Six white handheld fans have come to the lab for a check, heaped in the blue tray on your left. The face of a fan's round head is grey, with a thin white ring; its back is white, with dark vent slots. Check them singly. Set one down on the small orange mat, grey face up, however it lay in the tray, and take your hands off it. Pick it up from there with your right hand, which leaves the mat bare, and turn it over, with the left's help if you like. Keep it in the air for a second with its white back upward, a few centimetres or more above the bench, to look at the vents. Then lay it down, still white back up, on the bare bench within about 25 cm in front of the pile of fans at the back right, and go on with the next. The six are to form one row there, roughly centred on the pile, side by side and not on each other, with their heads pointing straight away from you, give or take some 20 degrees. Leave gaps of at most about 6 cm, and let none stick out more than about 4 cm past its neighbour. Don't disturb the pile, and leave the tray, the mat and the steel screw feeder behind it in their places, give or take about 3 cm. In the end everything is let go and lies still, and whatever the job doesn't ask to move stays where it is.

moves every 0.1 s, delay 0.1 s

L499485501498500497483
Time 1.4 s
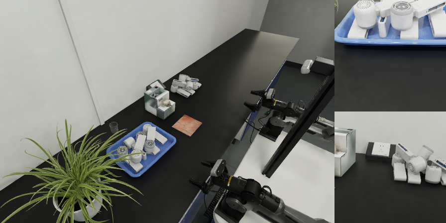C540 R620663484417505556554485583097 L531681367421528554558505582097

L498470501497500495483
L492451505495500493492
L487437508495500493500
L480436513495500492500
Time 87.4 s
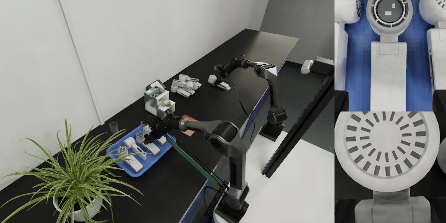C540 R597693571462588527561502579044 L479689418462585537567498574061

L482523515501501505500
R500509500 L484519514502501505500
R499518501 L485515515502501505500
R499528501500501500490 L486511515502501505500
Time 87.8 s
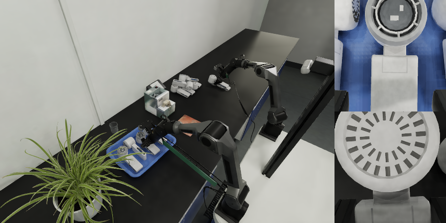C540 R597693571462588528561501580044 L474699421461585536567499574061

R499537501 L486508515502501505500
R500538500499502499490 L488505514502501505500
R500534499 L489503513502501505500
R499527499 L491501512502501504500
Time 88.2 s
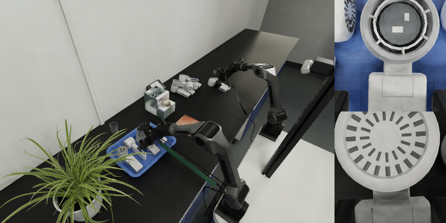C540 R598702571463588529562500579044 L470705424460584536567500574061

R499522499 L492500511502501504500
R499516499499501500514 L495496509502501504460
R499512498499501500513 L497493507502501504460
R499510498499501500511 L497490506502501504460
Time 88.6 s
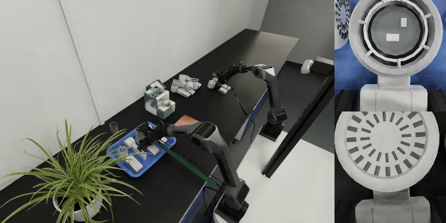C540 R598705572463588530562500578056 L469708426460584537567500574044

R499511497 L497490505502501504460
R500511496 L497490505502501504460
R500511495 L497490505502501504460
R503495492 L499476503502501503490
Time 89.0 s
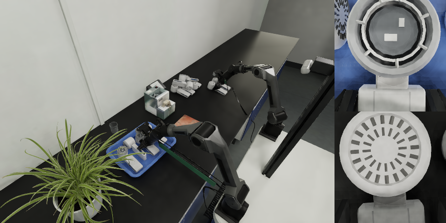C540 R598706572463588530563500578056 L469708426460584536567500574044

R506477490 L501462502501500502490
R506458485 L502454501
R507444480499499500500 L503452500
R506455483 L503467499
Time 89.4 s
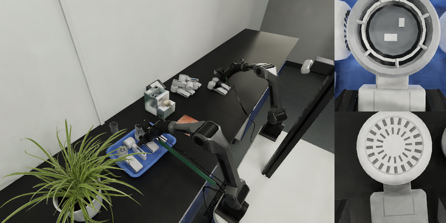C540 R599695569462588530563501578056 L469697427458583537567501574044

R505472486 L503481498
R503486491 L503491499
R502491493 L502493499
R502491494 L502492500
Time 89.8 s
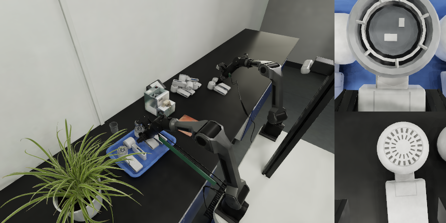C540 R600688566462588529562501578056 L469695426458583537567501574044

R502491494 L502492500
R502491494 L501493500
R501493495 L500494500
R501496496 L500497500
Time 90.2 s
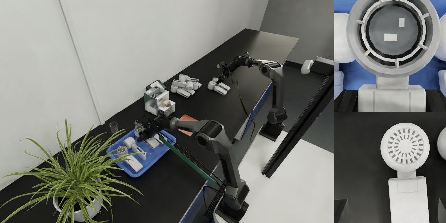C540 R600685565462588529562501578056 L469693426458583537567501574044

R501498497
R501499498
R501499498
R501498499
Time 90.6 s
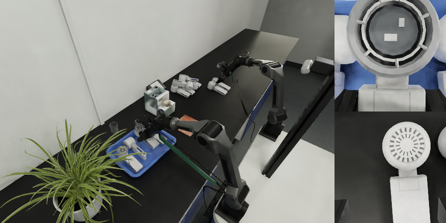C540 R600685564462588529562501578056 L469693426458583537567501574044

R500498499
hold
hold
hold
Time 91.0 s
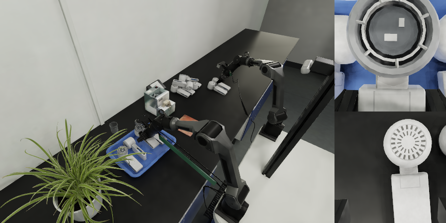C540 R600685564462588528562501578056 L469693426458583537567501574044

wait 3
L509499503
L518498507500500498490
L529497510
L535498511499500496490
L537500511498500496490
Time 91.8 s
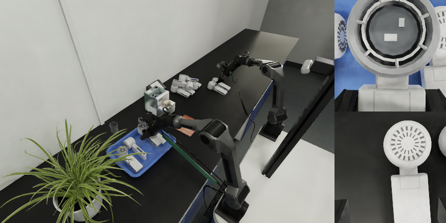C540 R600685564462588528562501578056 L477691430459583538567499574044

L537502511498499496490
L536504512498499496490
L535505514497498496490
L534506516497498497490
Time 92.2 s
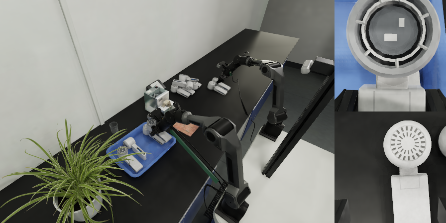C540 R600685564462588528562501578056 L490689436462585537567498575044

L533507517497497497490
L531507518497497498490
L529507519497497498490
L528508521497497499490
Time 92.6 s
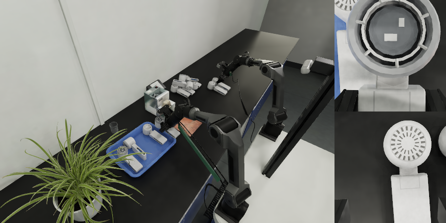C540 R600685564462588528562501578056 L501689444462586535564497576044

L527510521496497499490
L526512521496496500490
L525512520496496500490
R492501495499500499514 L524511521497496501490
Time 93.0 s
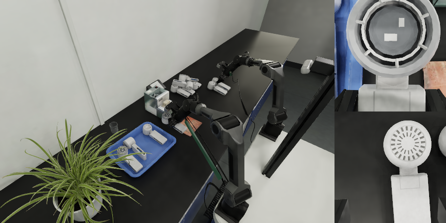C540 R600685564463588528562501578059 L511690453462586534562496579044

R485501490499500499514 L523511521497496502490
R478502484499500499506 L521511522497496502490
R475503482498500499500 L519512523497495503490
R474504479 L517512523497495503490
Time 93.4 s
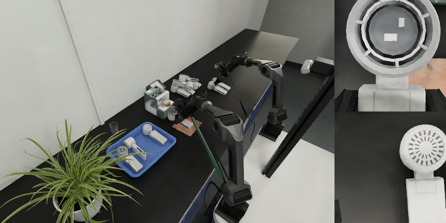C540 R593684560463589527562501579069 L519692462460585534559496581044

R473505477499501498500 L515512523497495503490
R473506476 L514513522497496504490
R473505476 L513513521498496504490
R474505476 L509518516498496504490
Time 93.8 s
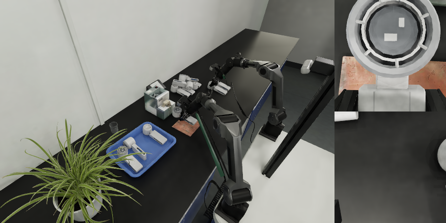C540 R582685550465590526562502578069 L527696474457584534556495583044

R475505476500501499500 L505522511498496504490
R475505475 L499523502497497504490
R476505475 L494522495496498504490
R477505474502500499500 L492517494497499504490
